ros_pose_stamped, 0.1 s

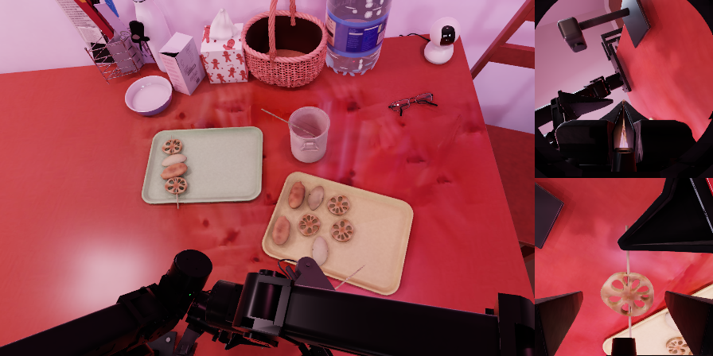R 76 16 116, 6 -12 -99, 81 59 -2, 85. L 50 62 102, -33 -89 -30, 38 17 -91, 1. Camera 2 -4 778, 48 11 -87, 7 -99 -9
right_pose: {position: {x: 0.0758, y: 0.0158, z: 0.1158}, orientation: {x: 0.450, y: 0.891, z: -0.039, w: 0.054}}
right_gripper: {position: 0.0849}
left_pose: {position: {x: 0.0498, y: 0.0617, z: 0.1017}, orientation: {x: -0.263, y: -0.763, z: 0.590, w: 0.015}}
left_gripper: {position: 0.0013}

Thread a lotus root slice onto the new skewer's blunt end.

right_pose: {position: {x: 0.0768, y: 0.0169, z: 0.1170}, orientation: {x: 0.450, y: 0.890, z: -0.036, w: 0.054}}
right_gripper: {position: 0.0862}
left_pose: {position: {x: 0.0498, y: 0.0617, z: 0.1017}, orientation: {x: -0.264, y: -0.763, z: 0.590, w: 0.014}}
left_gripper: {position: 0.0000}
